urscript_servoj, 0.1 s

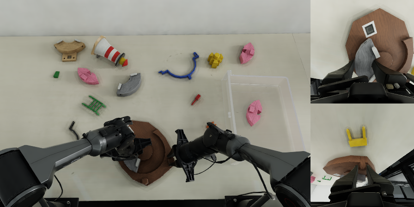R joints 35 93 -33 56 33 67, 163 -70 43, -7 50 -87, -99 -15 -1, 23. L joints -49 100 -52 1 46 -64, 188 80 44, -1 0 -100, 24 -97 -1, 47. Camera 9 -10 834, 42 -1 -91, -1 -100 0
servoj([0.6182, 1.6157, -0.5680, 0.9779, 0.5787, 1.1753]) # right
rq_move(196) # right
servoj([-0.8512, 1.7494, -0.9133, 0.0114, 0.8111, -1.1118]) # left
rq_move(133) # left

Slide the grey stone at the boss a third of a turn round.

servoj([0.6192, 1.6202, -0.5658, 0.9724, 0.5787, 1.1801]) # right
rq_move(231) # right
servoj([-0.8511, 1.7388, -0.9119, 0.0110, 0.8060, -1.1137]) # left
rq_move(167) # left
